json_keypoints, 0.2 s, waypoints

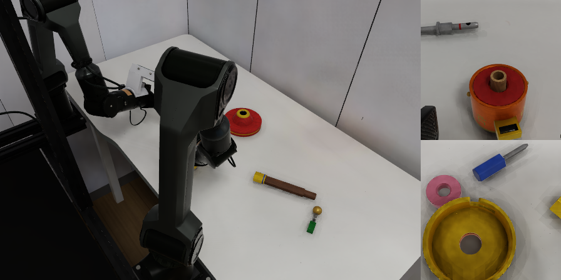R 218 -72 57, 19 65 -73, 97 -25 3, 90. L 258 167 107, 87 32 -38, 35 -94 0, 69. Camera -134 -582 702, 45 57 -69, 78 -62 0
{"right": {"points": [195.2, -150.6, 145.3, 165.2, -58.4, 55.8, 271.2, -85.8, 59.2]}, "left": {"points": [154.3, 129.0, 152.8, 273.6, 125.7, 106.8, 242.9, 208.8, 106.4]}}

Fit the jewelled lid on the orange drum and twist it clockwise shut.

{"right": {"points": [187.8, -147.8, 146.2, 152.1, -54.6, 60.0, 259.2, -77.5, 60.5]}, "left": {"points": [154.4, 128.9, 152.7, 273.8, 125.2, 106.8, 242.8, 209.0, 106.3]}}
